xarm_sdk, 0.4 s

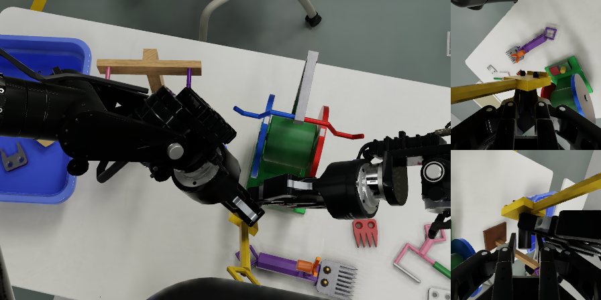R 295 35 299, -9 79 -60, -21 58 79, 29. L 273 47 289, -1 -43 -90, 55 75 -37, 17. Camera 78 32 1034, 35 9 -93, 25 -97 0
right.set_servo_cartesian([294.6, 34.8, 298.6, 127.2, 6.5, -168.6])
right.set_gripper_position(280)
left.set_servo_cartesian([273.1, 47.3, 288.9, -157.8, 13.3, 148.7])
left.set_gripper_position(169)

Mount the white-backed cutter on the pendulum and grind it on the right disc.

right.set_gripper_position(236)
left.set_servo_cartesian([273.3, 47.2, 289.0, -157.8, 13.3, 148.8])
left.set_gripper_position(0)
